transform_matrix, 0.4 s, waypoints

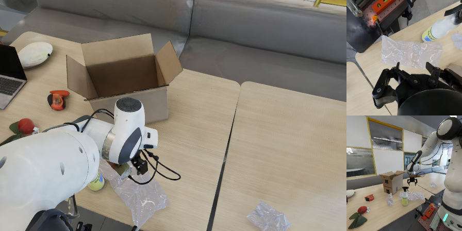R 425 -42 180, -13 11 -99, 62 78 0, 88. Camera 96 -232 1028, 56 5 -83, 10 -100 0
matrix: -0.771 0.624 -0.131 0.425 0.615 0.782 0.105 -0.042 0.168 0.001 -0.986 0.180; gripper: 0.088

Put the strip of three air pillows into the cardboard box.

matrix: -0.715 0.688 -0.126 0.440 0.677 0.726 0.122 -0.042 0.176 0.002 -0.984 0.168
